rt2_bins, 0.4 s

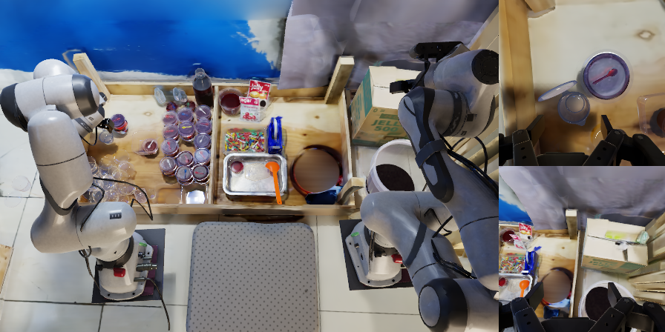R 349 -474 591, 47 0 -88, 0 -100 0, 88. L 542 603 97, 10 -2 -99, -12 -99 0, 78. Camera -256 6 1489, 40 -1 -92, -5 -100 -1

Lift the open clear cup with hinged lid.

0 128 128 128 128 128 128 0 127 128 107 128 128 129 29
